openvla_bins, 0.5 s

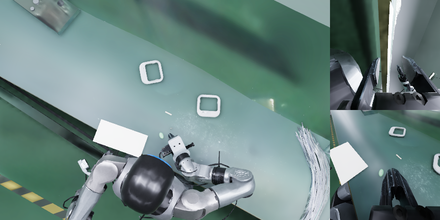R 20 100 1215, -40 -66 64, 89 -46 7, 0. L -218 176 1254, 46 -83 31, 7 -31 -95, 45. Camera 1277, 0 -15 -99

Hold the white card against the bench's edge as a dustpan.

128 128 128 128 128 128 0 138 116 129 127 127 115 141
